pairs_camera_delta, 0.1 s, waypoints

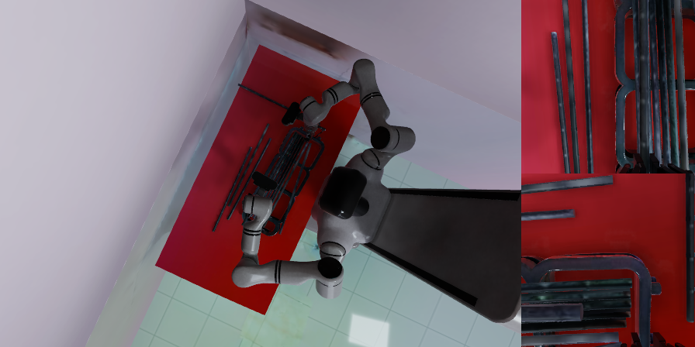R 227 -170 1256, 17 15 97, 51 -86 5, 21. L -16 113 1190, 0 5 100, 87 49 -3, 11. Camera 1326, 0 -4 -100

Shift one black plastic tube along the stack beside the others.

R: position x=-10 y=-21 z=-29 rotation rx=+0.2 ry=+0.0 rz=+0.3 grip=-1 | L: position x=+0 y=+0 z=+0 rotation rx=-0.2 ry=-0.1 rz=-0.1 grip=-11
